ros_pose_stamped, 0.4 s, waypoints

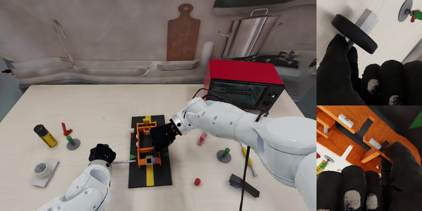R 431 -5 57, -22 -2 -97, 10 -100 0, 1, tips 8 -150 185, 10 -158 177, -4 -127 90, 6 -125 86, 10 -127 69. L 392 212 33, 1 26 -97, 100 9 4, 4, tips -11 153 184, -13 157 174, -11 134 94, -1 132 79, 10 126 67. Camera 93 -15 699, 68 1 -73, 0 -100 -2
right_pose: {position: {x: 0.4308, y: -0.0046, z: 0.0575}, orientation: {x: 0.992, y: 0.049, z: -0.112, w: 0.007}}
right_gripper: {position: 0.0012}
right_thumb: {thumb_x: 0.0078, thumb_y: -0.1500, thumb_z: 0.1845}
right_index: {index_x: 0.0097, index_y: -0.1577, index_z: 0.1774}
right_middle: {middle_x: -0.0038, middle_y: -0.1270, middle_z: 0.0902}
right_ring: {ring_x: 0.0064, ring_y: -0.1252, ring_z: 0.0857}
right_little: {little_x: 0.0103, little_y: -0.1267, little_z: 0.0693}
left_pose: {position: {x: 0.3920, y: 0.2120, z: 0.0333}, orientation: {x: -0.667, y: -0.734, z: -0.100, w: 0.083}}
left_gripper: {position: 0.0037}
left_thumb: {thumb_x: -0.0112, thumb_y: 0.1528, thumb_z: 0.1838}
left_index: {index_x: -0.0126, index_y: 0.1574, index_z: 0.1737}
left_middle: {middle_x: -0.0110, middle_y: 0.1338, middle_z: 0.0944}
left_ring: {ring_x: -0.0014, ring_y: 0.1318, ring_z: 0.0794}
left_little: {little_x: 0.0098, little_y: 0.1258, little_z: 0.0671}

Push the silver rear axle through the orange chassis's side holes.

right_pose: {position: {x: 0.4308, y: -0.0047, z: 0.0575}, orientation: {x: 0.993, y: 0.045, z: -0.112, w: 0.006}}
right_gripper: {position: 0.0000}
left_pose: {position: {x: 0.3925, y: 0.2003, z: 0.0331}, orientation: {x: -0.669, y: -0.732, z: -0.099, w: 0.082}}
left_gripper: {position: 0.0000}
left_thumb: {thumb_x: -0.0113, thumb_y: 0.1529, thumb_z: 0.1838}
left_index: {index_x: -0.0127, index_y: 0.1575, index_z: 0.1738}
